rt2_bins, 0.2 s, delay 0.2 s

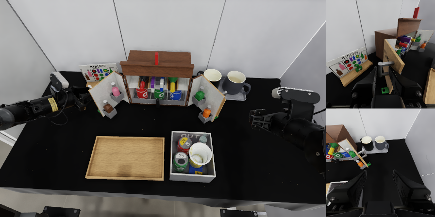R 281 -341 235, 73 -7 -68, -12 -99 -2, 69. L 439 238 145, 67 -66 -34, -69 -72 2, 30. Camera 21 -49 638, 57 1 -82, 2 -100 0

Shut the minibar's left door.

0 128 128 128 128 128 128 74 128 128 128 128 128 128 197
